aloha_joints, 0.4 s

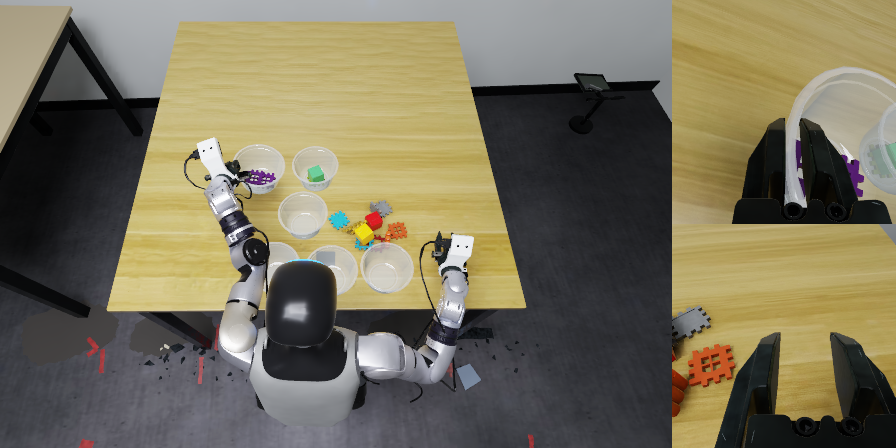R joints -11 -40 -36 -16 37 46 14, 330 -334 132, 96 -5 -27, -6 -100 -1, 30. L joints -98 14 65 41 52 56 -26, 492 241 188, 86 4 -50, 20 -94 27, 9. Camera -119 -49 1028, 46 1 -89, 4 -100 1
[-1.719, 0.252, 1.127, 0.719, 0.904, 0.984, -0.449, 0.11, -0.185, -0.692, -0.629, -0.283, 0.652, 0.798, 0.238, 0.36]

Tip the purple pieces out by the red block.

[-1.733, 0.111, 0.698, 0.637, 1.086, 0.968, -0.827, 0.04, -0.185, -0.692, -0.629, -0.283, 0.652, 0.798, 0.238, 0.37]
